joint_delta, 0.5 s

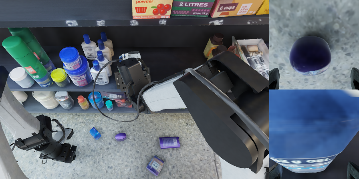R joints 35 121 60 26 22 13, 458 17 36, 83 14 -53, 18 -98 2, 79. L joints 23 143 36 13 1 32, 192 307 -204, -4 -4 -100, -15 -99 5, 86. Camera 54 4 554, 53 0 -85, 0 -100 0

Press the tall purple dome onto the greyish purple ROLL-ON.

R520376351530460412501 L500602535593503508499
